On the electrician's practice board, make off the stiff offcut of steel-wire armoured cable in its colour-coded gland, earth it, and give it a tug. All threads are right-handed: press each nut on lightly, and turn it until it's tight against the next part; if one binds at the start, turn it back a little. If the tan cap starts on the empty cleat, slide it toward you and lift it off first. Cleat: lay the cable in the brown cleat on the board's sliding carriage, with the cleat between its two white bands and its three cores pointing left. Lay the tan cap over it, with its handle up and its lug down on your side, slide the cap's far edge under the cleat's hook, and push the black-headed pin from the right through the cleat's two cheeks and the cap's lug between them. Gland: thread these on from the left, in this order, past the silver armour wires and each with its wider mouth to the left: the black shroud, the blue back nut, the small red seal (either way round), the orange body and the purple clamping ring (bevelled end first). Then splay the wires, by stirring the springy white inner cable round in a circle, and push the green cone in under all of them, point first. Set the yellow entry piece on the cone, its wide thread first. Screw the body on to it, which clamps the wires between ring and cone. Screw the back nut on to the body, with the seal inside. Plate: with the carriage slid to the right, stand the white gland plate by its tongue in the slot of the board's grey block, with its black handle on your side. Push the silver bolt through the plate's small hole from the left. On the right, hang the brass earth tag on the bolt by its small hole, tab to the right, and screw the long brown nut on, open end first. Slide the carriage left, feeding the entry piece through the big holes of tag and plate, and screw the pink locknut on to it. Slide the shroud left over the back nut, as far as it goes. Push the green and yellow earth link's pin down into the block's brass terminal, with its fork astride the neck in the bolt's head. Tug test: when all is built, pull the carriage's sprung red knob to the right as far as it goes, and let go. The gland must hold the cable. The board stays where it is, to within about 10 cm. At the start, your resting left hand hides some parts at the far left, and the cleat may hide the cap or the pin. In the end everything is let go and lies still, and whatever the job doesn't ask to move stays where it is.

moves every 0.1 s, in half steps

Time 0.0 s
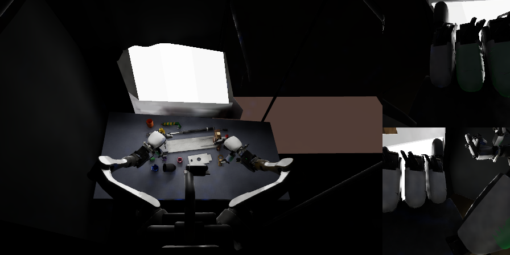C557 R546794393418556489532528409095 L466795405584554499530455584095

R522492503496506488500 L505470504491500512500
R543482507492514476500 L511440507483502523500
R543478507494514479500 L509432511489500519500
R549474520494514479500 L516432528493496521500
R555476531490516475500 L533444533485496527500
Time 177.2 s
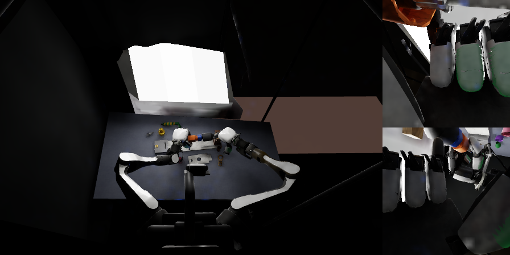C557 R547795407444582489548521415092 L501804421583547530486465593044

L510500500500500500523
L506500501500500500523
L503498500500500500519
L500500500500500500512
L498500501500500500508
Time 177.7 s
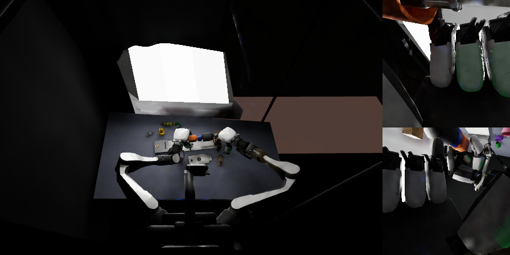C557 R547795407444582489548521415092 L502803421583547530487465593054

L497500500500500500506
L499500498500500500505
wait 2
L486488495504506515500
L474476490508510529500
L462468487511512534500
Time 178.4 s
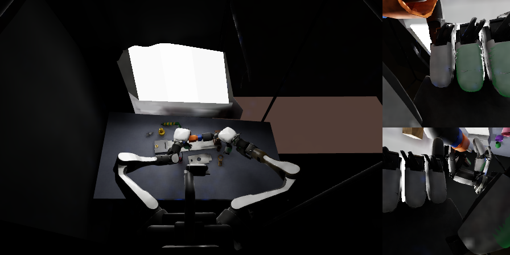C557 R547795407444582489548521415092 L500802419578557527497461592057

L455468484512512531500
L450476481510512533496
L450482478510512535500
L449484476511512534500
L450488475511512534500
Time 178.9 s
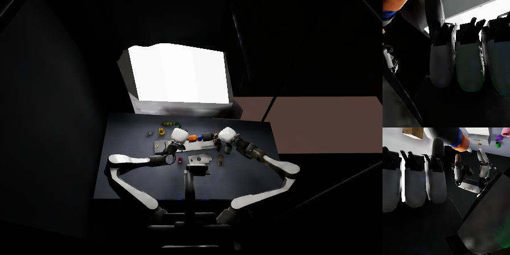C557 R547795407444582489548521415092 L490797415561575526520454587057

L450492475510512535500
L449498474508512537500
L451498472510512535500
L451500472510512535500
L451504472510512535495
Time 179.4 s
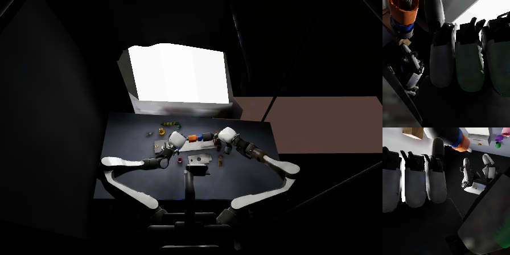C557 R547795407444582489548521415092 L480796409540587528541456580057

L451506472510512535495
L451510472508512537494
L451514472508512537500
L452516471510512535500
L454520470508512537500
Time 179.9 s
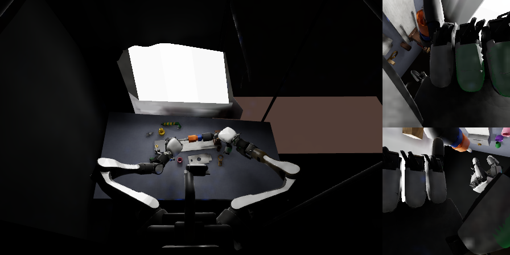C557 R547795407444582489548521415092 L469799402513593534564466569052

L458526472508510537500
L459528473508512537500
L465536474508512537500
L466540476508512537500
L482530483503508520500
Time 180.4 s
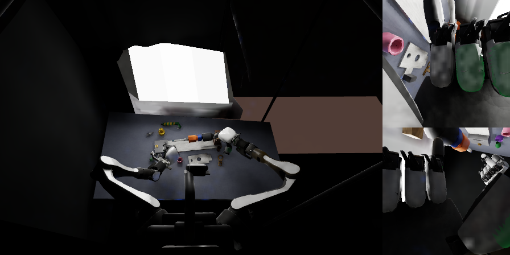C557 R547795407444582489548521415092 L460805397489590541578483560052

L490532487502508516500
L489528493506508521500
L490532490504506522500
L495526491501504512500
L501522494502504509500
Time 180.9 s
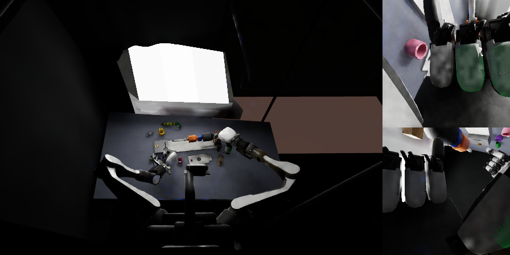C557 R547795407444582489548521415092 L458810396479587545583491555052

L499518498503504510500
L500520497501504512500
L499520496501504512500
L499522496503504510500
L499522496503504510500
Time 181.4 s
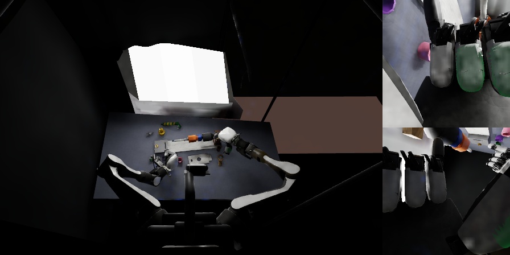C557 R547795407444582489548521415092 L458813395472583549586498552052

L500516497501502507500
L502510499
hold
hold
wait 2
L500512500
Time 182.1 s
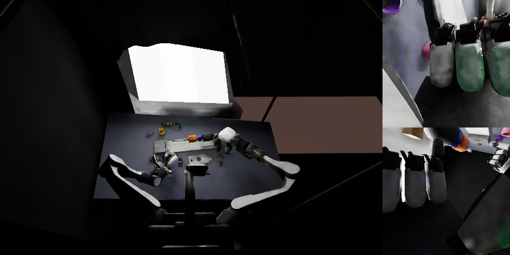C557 R547795407444582489548521415092 L458816395470581550586500551052

L500522500
L502526499
L503518498
L503514498
L502514499
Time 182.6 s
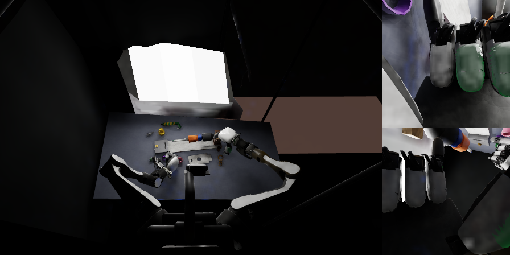C557 R547795407444582489548521415092 L458820395470581550586500551051

L500518500
L500518500
L500518497
L502512499499500498460
L502506499499500498460
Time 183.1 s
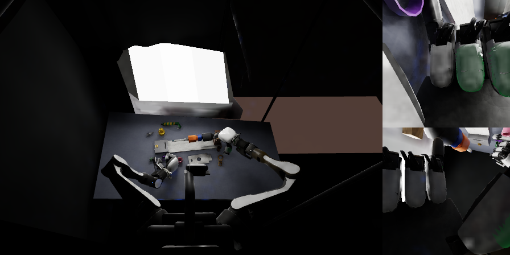C557 R547795407444582489548521415092 L458823395470582550586500551034

L502502499500500500462
L502502499500502500475
L502502499500500500476
L500500500500500500476
hold
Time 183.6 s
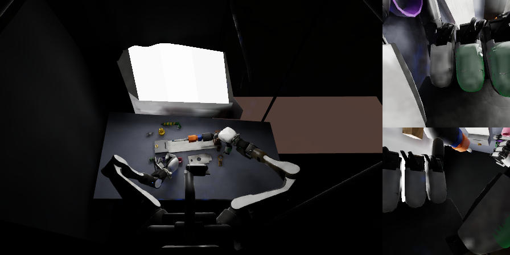C557 R547795407444582489548521415092 L458823395470581550586500551028

hold
hold
hold
R478480502494508492500 L500492503496494488490
R457458503487514483500 L499482506492486476490
R453456498489510489500 L499484506494488479490
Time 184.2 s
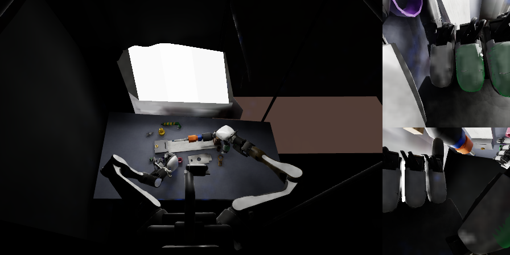C557 R545793408449585488543513411092 L458823395475586545583495555028

R448456505489506486500 L499478511494490479490
R446460509481508479500 L498476514492486473490
R439464499479506493500 L496474518498488481490
R432464507481502492500 L495474519498488481490
R435466515477504483500 L498478517492486473490
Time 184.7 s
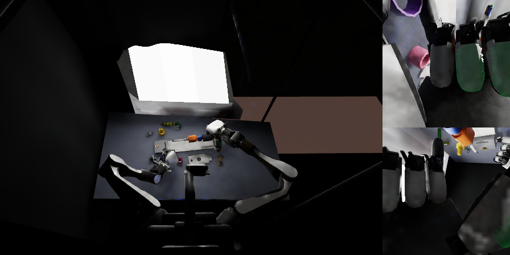C557 R534784409458588480539498408092 L459819397488592537575484564028

R448470515482502486500 L498480517495490481490
R434470516480496490500 L496476521498488481490
R431472518473496488500 L498478520495486474490
R446478519479500489500 L496480518497488480490
R434476523479494493500 L493478521498488481490
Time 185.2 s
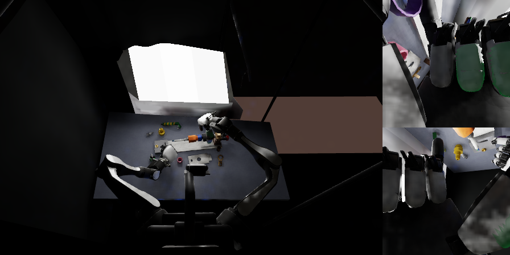C557 R522777414468587463537475410092 L459816400506595530563473573028

R427478526473490491500 L498478520495486474490
R443484524478496492500 L495480519497490480490
R438498531478492494500 L493480523498488478490
R441514538472486494500 L496480524495484471490
R474540538468486495500 L498476527494484466490
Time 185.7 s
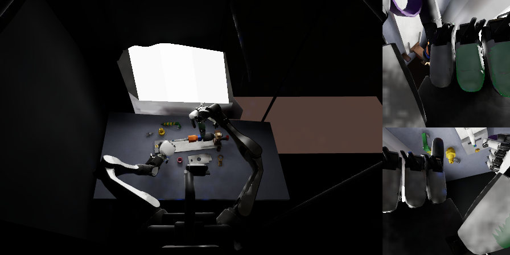C557 R513777422479581445542457420092 L461813403527593524547465581028

R499554521468484495500 L495476529495484468490
R508550507475490497500 L493480523498490481490
R503528500484498499500 L494482522497488480490
R493508498493500501500 L500480523495486471490
R492498499 L498480527496484465490
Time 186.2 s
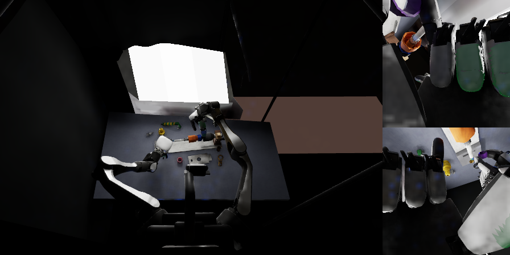C557 R514784424484573433545445430092 L461809407547585523528461588028

R492498499 L496480528496484465490
L498480530494484466490
L500480530496484465490
L499486521500490480490
L498490517499492483490
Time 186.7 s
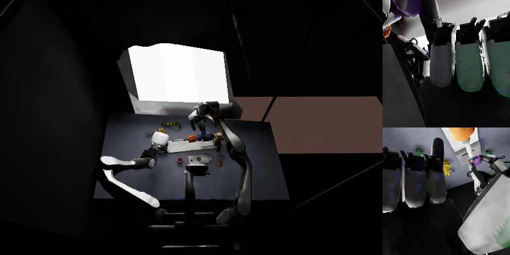C557 R514784424484573433546445430092 L461806413564572525508461592028

L505492514496492478490
L505492516497490477490
L503494513500494487490
L506496511500496487490
L512498509498494481490
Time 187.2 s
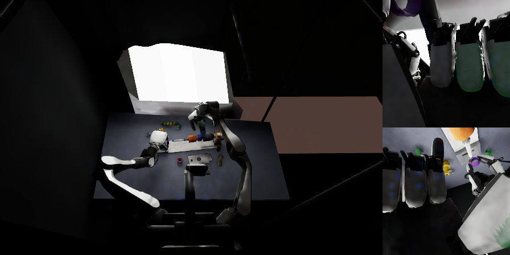C557 R514784424484573433546445430092 L463804415574562527497463593028

L513498510497492480490
L509500508499494486490
L505500504499498493490
hold
hold
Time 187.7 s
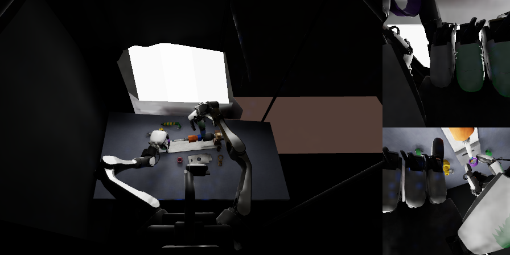C557 R514784424484573433546445430092 L465804416579554529489466593028

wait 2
L506502505502498499490
L515504509502496496490
L536504510
L555500508
L568496506
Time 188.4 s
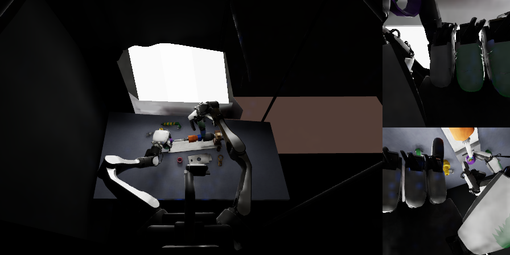C557 R513784424484573433546445430092 L468805418578554531487465593028

L566496504
L558496503
L540498502
L531496501
L527498502
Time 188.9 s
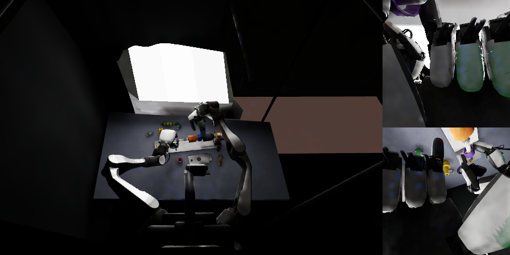C557 R513784424484573433546445430092 L479804419579553530488465593028

L525496503
L525498503
L521498501
L520498502
L520498502
